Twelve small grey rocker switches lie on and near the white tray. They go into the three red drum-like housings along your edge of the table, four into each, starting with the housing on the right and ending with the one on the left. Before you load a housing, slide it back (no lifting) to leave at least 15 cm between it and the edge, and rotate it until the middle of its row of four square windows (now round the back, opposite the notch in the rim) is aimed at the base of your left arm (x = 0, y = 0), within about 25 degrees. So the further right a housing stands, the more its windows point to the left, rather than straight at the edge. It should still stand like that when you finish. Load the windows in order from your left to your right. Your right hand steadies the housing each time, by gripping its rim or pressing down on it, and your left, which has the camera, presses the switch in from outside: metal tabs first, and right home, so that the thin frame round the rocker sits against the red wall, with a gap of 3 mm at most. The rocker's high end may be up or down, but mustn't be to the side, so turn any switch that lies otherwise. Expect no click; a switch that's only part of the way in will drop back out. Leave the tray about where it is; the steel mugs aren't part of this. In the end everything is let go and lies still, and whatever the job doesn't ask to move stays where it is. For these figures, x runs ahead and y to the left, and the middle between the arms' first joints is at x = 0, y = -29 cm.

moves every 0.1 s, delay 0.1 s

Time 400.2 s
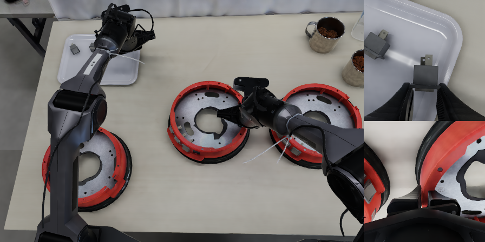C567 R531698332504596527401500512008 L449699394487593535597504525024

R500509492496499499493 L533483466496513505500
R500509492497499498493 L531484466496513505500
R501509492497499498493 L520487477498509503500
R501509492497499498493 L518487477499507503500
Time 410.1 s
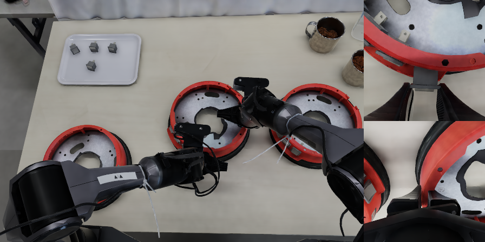C567 R531698332504596527401500512008 L495698304505595531599500483024

R501509492497499498493 L502501503505505497500
R500509492497499499493 L501501502507506497500
R500510491496499499493 L500501502507505497500
R500510492496499498493 L499500501508505497500
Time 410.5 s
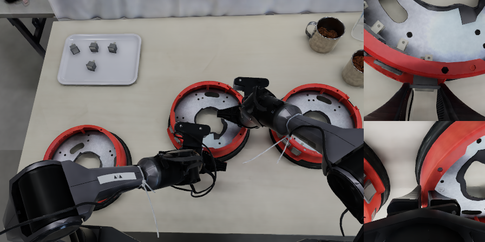C567 R531698332504596527401500512008 L496699306509593536598499479024

R500509492497499498493 L500500499508505497500
R500509492497499498493 L500500499507504497500
R500510491496499499493 L500500500505502498500
R500509492497499499493 L500499499502501499500
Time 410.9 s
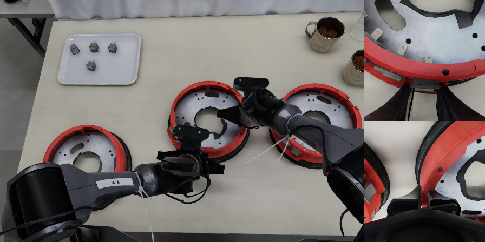C567 R531698332504596527401500512008 L496699307512590543597499475024

R500509492497499498493 L500499498
R500509492497499498493 L500499498
R500509492496499499493 L500499498
R500509492496499499493 L500499498
R500509492497499498493 L500499498
R501509492497499498493
R500509492497499498493
R500510491496499499493
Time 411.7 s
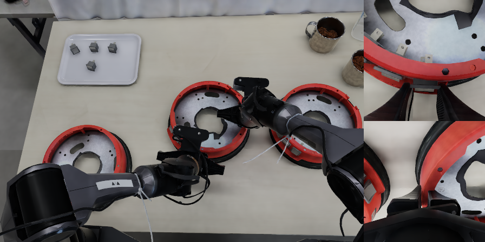C567 R530698332504596527401500512008 L495699307512589543597499474024

R500510492496499499493
R500509492497499498493
R501509492497499498493
R500509492497499498493
R500509492497499499493 L501499502500500499500
R500510491496499499493 L501499504500500498500
R500510492496499498493 L501499504
R500509492497499498493 L500500503
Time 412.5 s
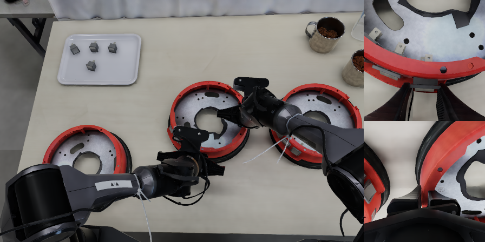C567 R531698332504596527401500512008 L496699307514589543596498474024

R500509492497499498493 L500500503
R500509492496499499493 L500499503
R500509492497499499493 L500499502
R500509492497499498493 L500499502
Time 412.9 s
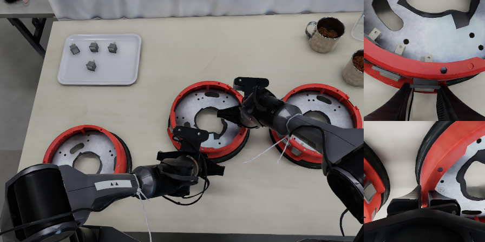C567 R531698332504596527401500512008 L496699307514589543596498473024

R501509492497499498493
R500510491496499499493
R500510491496499499493
R500509492497499498493
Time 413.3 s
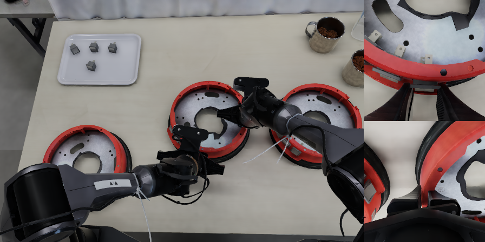C567 R531698332504596527401500512008 L496699307514589543596497474024

R501509492497499498493
R500509492497499498493
R500510492496499499493
R500509492496499499493 L500500500500500500514
R500509492497499498493 L500500500500500500506
R500509492497499498493
R500509492497499498493
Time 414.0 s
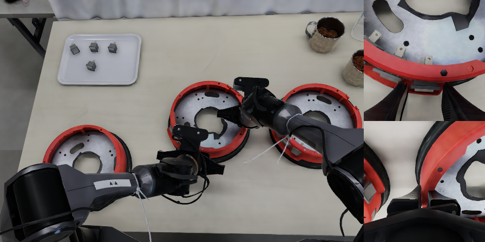C567 R530698332504596527401500512008 L496699307514589543596497474030

R500509492496499499493
R500509492497499499493
R500509492497499498493
R500509492497499498493 L499500497
R500510491496499499493 L498500494
R500510492496499499493 L496503491500505501500
R500509492497499498493 L495507489501510502500
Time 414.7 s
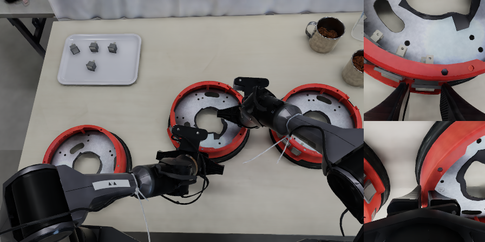C567 R531698332504596527401500512008 L495699307514589543596497474030

R501509492497499498493 L497506490501509501500
R500509492497499498493 L500503492501506501500
R500509492497499499493 L501501495500503500494
R500509492496499499493 L501501496500502500494
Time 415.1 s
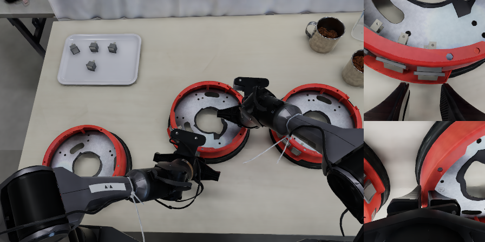C567 R531698332504596527401500512008 L494700305516589543594498467027

R500510491496499498493 L501501500500501500488
R501509492497499498493 L503501504500501500488
R501509492497499498493 L503501506500501500489
R500510492496499499493 L504501506500501500492
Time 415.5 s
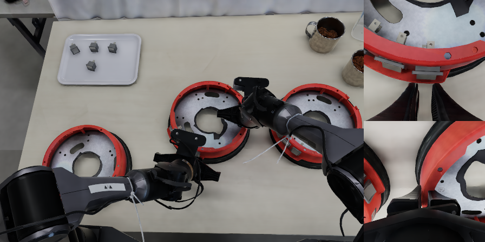C567 R531698332504596527401500512008 L494700305517589543594498466011

R500510492496499499493 L504502505499501500495
R500509492497499498493 L504503505
R501509492497499498493 L503504503
R500509492497499498493 L502505502
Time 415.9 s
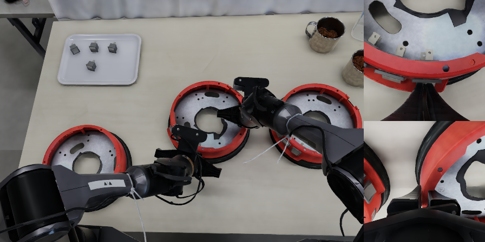C567 R531698332504596527401500512008 L495699307518589542594497466001

R500510491496499499493 L501504499
R500509492496499499493 L500504496
R500509492497499498493 L499504493
R501509492497499498493 L499504493
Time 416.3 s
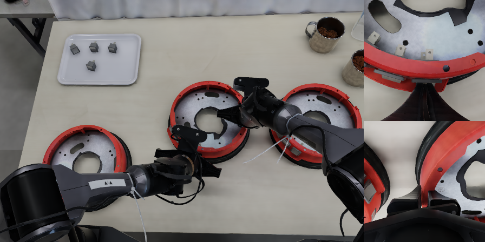C567 R531698332504596527401500512008 L495700307518589542594497466001

R500509492497499498493 L499503495
R500510492496499499493 L500502496
R500509492496499499493 L500502496
R500509492497499498493 L500502497
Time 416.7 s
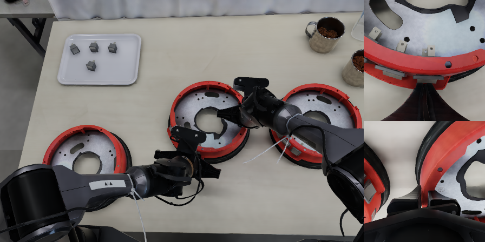C567 R531698332504596527401500512008 L494700306517589542594497466001

R500509492497499498493 L500502497
R500509492497499498493 L501501497
R500509492497499499493 L500501498
R500510491496499499493
R500510492496499498493
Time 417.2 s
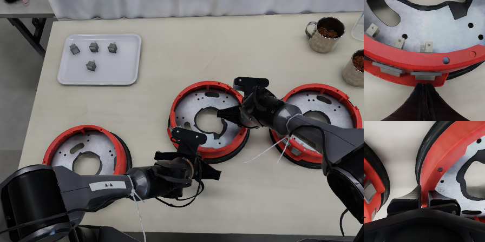C567 R531698332504596527401500512008 L495700305517589542594498466001

R500509492497499498493
R500509492497499498493
R500509492496499499493
R500510491496499499493
R500509492497499498493 L498490498501499501500
R500509492497499498493 L496480497
R500509492497499498493 L484469508501494502529
R500509492496499499493 L473462522500490503529
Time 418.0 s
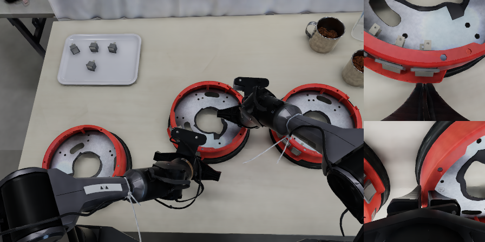C567 R531698332504596527401500512008 L494696305517589543594498466014

R500509491496499499493 L464470526497488506540
R500509492497499498493 L458480525495487508531
R501509492497499498493 L457488520493488509518
R500509492497499498493 L470493513495492506500
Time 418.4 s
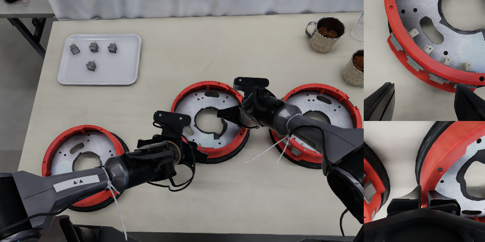C567 R531698332504596527401500512008 L481688313504591541598504480059

R500509492496499499493 L470495509493493505500
R500510491496499499493 L466495506491492505500
R500509492497499498493 L463494506489492506500
R500509492497499498493 L458495500486492506500
